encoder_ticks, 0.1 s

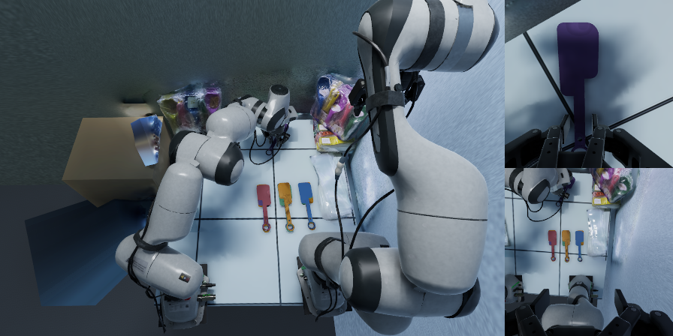R joints -5 -36 -4 -99 -2 63 -9, 271 -321 614, 0 0 -100, 0 -100 0, 90. L joints -29 50 -7 -82 7 130 -7, 599 -143 12, -1 0 -100, -51 -86 1, 36. Camera -171 4 1183, 48 -2 -88, -7 -100 -1
1992,1643,2002,919,2022,2762,1942,90,1719,2614,1971,1116,2123,3531,1968,36

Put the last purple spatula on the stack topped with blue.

1992,1643,2002,919,2022,2762,1942,90,1716,2612,1976,1115,2126,3531,1962,35
